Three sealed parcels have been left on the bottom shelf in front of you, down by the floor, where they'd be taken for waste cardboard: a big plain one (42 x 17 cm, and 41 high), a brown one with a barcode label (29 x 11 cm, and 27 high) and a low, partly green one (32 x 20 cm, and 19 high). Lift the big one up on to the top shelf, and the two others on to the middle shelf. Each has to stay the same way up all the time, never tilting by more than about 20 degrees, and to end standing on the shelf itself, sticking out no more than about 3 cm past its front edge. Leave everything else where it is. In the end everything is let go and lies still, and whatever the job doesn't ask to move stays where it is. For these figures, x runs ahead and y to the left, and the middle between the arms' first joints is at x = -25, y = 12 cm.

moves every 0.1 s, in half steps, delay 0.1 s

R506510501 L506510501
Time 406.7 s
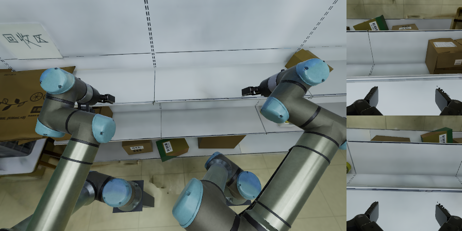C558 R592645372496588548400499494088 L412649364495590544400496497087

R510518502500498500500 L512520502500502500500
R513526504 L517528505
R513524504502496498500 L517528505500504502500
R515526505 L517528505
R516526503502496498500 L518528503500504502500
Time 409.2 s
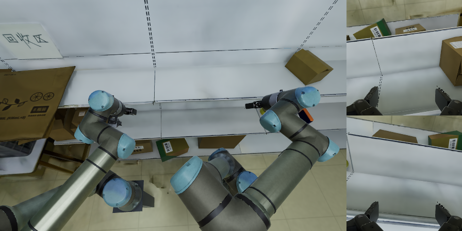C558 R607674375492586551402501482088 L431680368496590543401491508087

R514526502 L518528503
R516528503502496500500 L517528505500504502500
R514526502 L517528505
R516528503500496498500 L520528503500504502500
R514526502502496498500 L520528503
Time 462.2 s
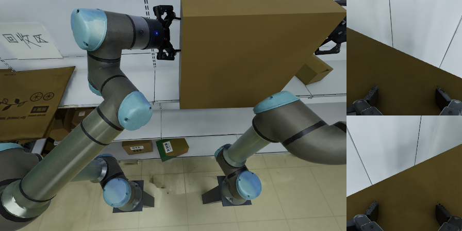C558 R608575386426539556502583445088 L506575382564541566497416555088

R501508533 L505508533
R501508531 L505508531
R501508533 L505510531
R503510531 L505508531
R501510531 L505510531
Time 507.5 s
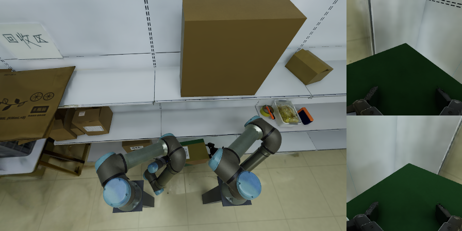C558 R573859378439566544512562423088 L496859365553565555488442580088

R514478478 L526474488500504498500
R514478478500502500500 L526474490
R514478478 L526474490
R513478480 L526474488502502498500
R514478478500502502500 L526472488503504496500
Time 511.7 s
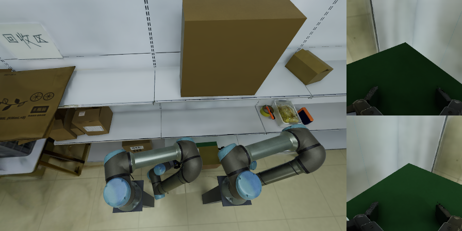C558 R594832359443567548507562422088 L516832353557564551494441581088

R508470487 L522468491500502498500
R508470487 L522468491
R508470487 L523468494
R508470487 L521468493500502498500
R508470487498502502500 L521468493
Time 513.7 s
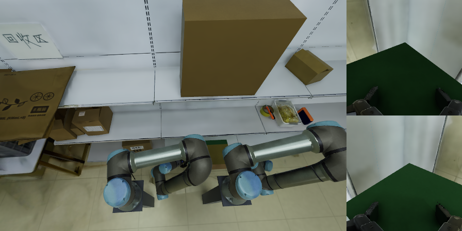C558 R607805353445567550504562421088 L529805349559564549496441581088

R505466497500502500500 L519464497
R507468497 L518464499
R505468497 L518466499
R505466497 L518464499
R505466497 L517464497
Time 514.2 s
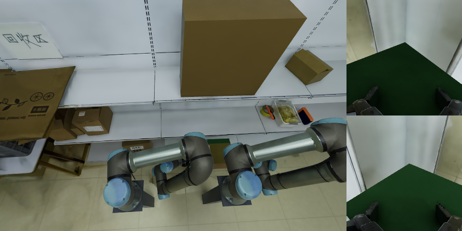C558 R609799352446567550504562421088 L532799349559564549497441581088

R504466499 L517464497
R504468499 L516466499
R504468499 L516466501
R504468499 L516464501501502496500
R504466499 L516464501
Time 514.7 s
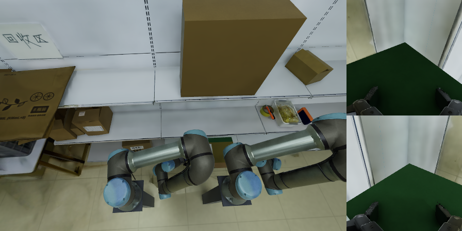C558 R612791352446567550504562421088 L535791349560563549496441581088

R504466501 L516464501
R504466501 L516464501
R504468501 L516464501
R504468501 L516466501
R504468503 L516466503
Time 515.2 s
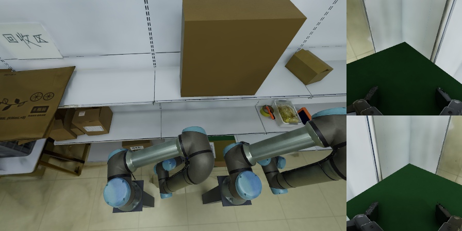C558 R615785353446567550504562421088 L537785349560563549496441581088

R504468503 L516466503
R506468503 L518464503
R506468503 L518464503
R507468505 L519464505
R507470507 L517466505
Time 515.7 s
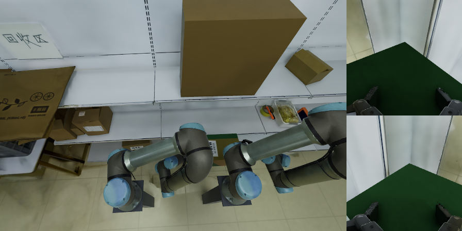C558 R618777354446567550504562421088 L540777350560563549496441581088

R507470507 L519466505
R507470507 L519468507
R509470508 L521468510
R509472510 L521468510
R510474512 L523468510
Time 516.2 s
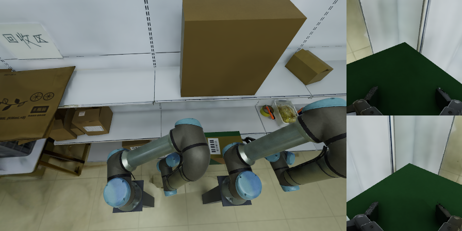C558 R621771356446567550504562421088 L543772352560563549497441581088

R510474512 L522470512
R512474512 L522470512
R512476514 L522472514
R514478516 L524472514
R514480516 L524474516
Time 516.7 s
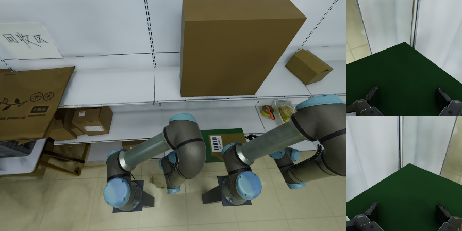C558 R625765359446567550504562421088 L548766355560563549496441581088

R515480517 L526476516
R515482519 L525478518
R515484521 L525480520
R514488523 L525482522
R514488523 L527484523
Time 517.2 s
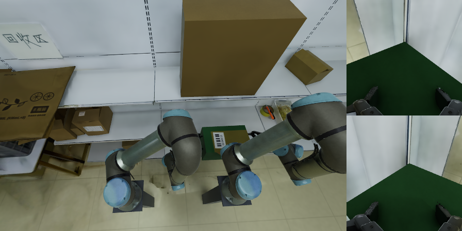C558 R629762363446567550504562421088 L552762359560563549496441581088

R514490523 L527486523
R514492523 L525488522
R514496525 L524490524
R514496525500500500500 L524490524
R514498527 L524492524
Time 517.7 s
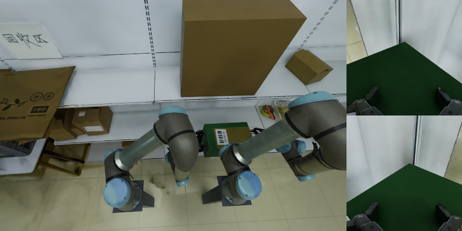C558 R634760369446567550504562421088 L557761366560563549496441581088

R514498525 L524492524
R516498527 L526492525
R514498525 L524492526
R514498527 L524492526
R512500526 L524492526
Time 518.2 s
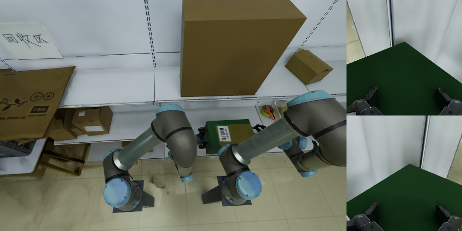C558 R638760375446568550504562422088 L561760371560563549496441581088

R514498527 L524494524
R514498527 L524494526
R512498526 L522494526
R512500526 L522496526
R512500526 L522498526
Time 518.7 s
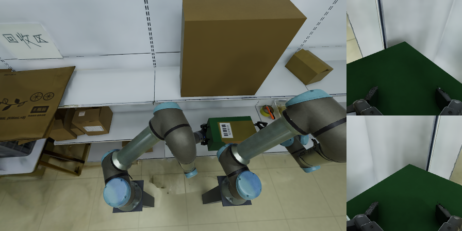C558 R643759382446568550504562422088 L566760378560563549496441581088

R512500526 L522498526
R512500526 L522498526
R512500526 L522496526
R512500526 L522496526
R512500526 L522498526
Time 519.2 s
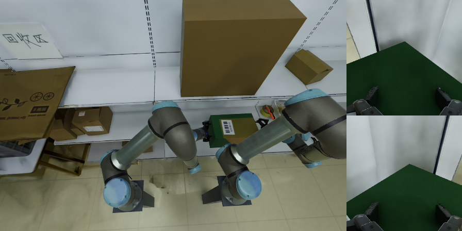C558 R647759387446568550504562422088 L569759383560563549496441581088

R512500526 L522498526
R512500528 L522498528
R510500528 L520498528
R510502528 L520498528
R510502526498500500500 L520498526
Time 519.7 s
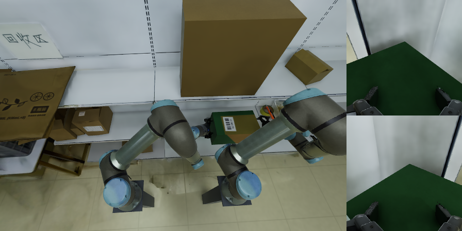C558 R651759394446568550504562422088 L574759390560563549496441581088

R512502528 L522498526
R512500528 L522498526
R512502528 L522498528
R510500526 L520498528
R510502526 L520498528
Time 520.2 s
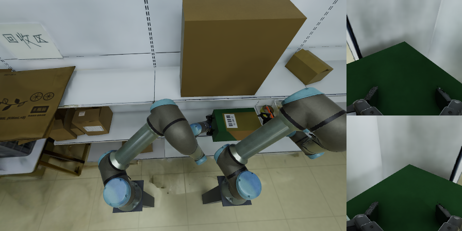C558 R655759400447568550505561421088 L577759397560563549496441581088

R510502528 L520498526
R510502528 L520498528
R510502528 L520498528
R510502528 L520500528
R512504528500502502500 L520500526
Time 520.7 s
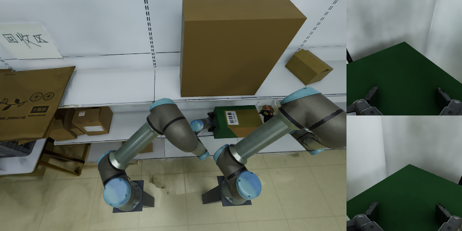C558 R658759406447568550505561421088 L581760402560563549496441581088

R512504528 L520502526
R512504528 L520500528
R510504528 L520502528
R510506528 L520502528
R510508526 L520504526
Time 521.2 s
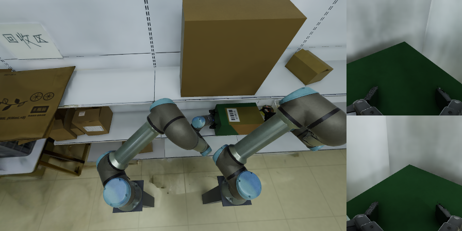C558 R662760413447568551504562421088 L584760409560563549496441581088

R510508526 L518506525
R508510524 L518508523
R506510523 L517508521
R505510519 L515506517
R502510514 L512506512
